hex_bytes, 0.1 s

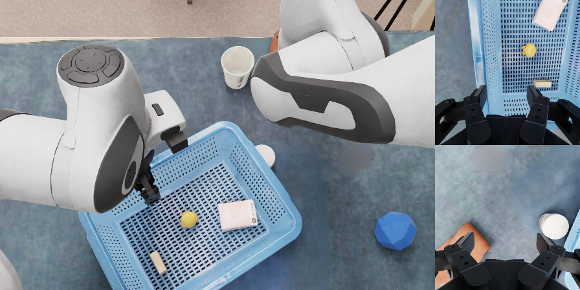R 155 760 371, 9 99 -5, -63 2 -77, 85. L -132 724 206, 0 99 -11, 51 -9 -86, 55. Camera 891, 0 94 35, 100 0 0

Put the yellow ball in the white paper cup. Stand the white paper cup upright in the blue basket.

76F7E57F380A7E280200083883E81380C7F18005A1
